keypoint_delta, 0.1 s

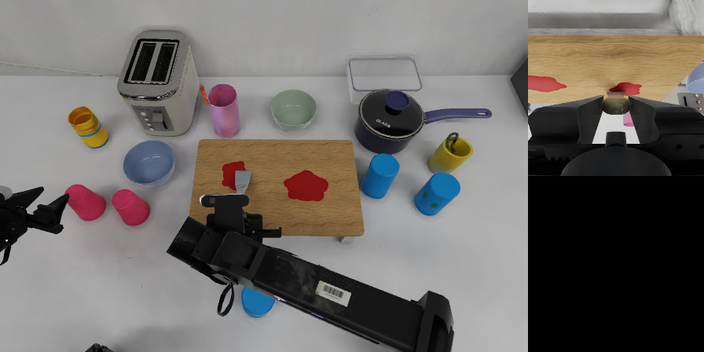R -60 630 245, 2 70 71, -100 0 2, 28. L -432 592 278, 23 49 84, -96 1 26, 55. Camera 789, -1 88 47, 100 1 0

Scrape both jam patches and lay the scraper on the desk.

R500500512472500500528500499 L500500500496500501504500499
